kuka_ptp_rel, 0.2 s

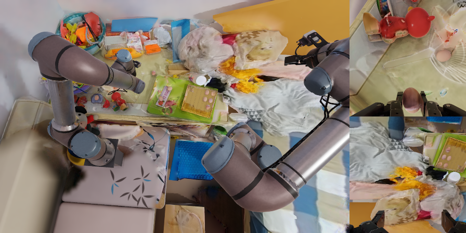R joints 46 -126 111 -94 -70 -42, 376 -474 598, 46 4 -89, -3 100 3, 88. L joints 63 -60 124 -154 -90 30, 493 324 107, 1 0 -100, 83 56 1, 29. Camera -154 8 1295, 34 2 -94, 7 -100 1

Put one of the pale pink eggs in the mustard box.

L: PTP_REL {A1 0.04, A2 0.10, A3 -0.05, A4 -0.05, A5 0.00, A6 0.05}
L: GRIP(0.4)
